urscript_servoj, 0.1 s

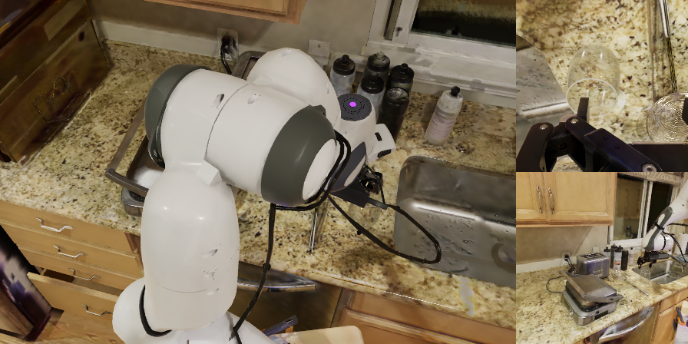R joints -36 9 -5 -141 3 167 -6, 415 -369 161, 21 -18 -96, 62 79 -2, 88. Camera -251 -59 1046, 64 -8 -77, -13 -99 0
servoj([-0.6238, 0.1647, -0.0950, -2.4539, 0.0603, 2.9130, -0.1063])
rq_move(0)

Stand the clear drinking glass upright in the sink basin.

servoj([-0.6744, 0.1971, -0.0694, -2.4263, 0.1300, 2.9261, -0.1995])
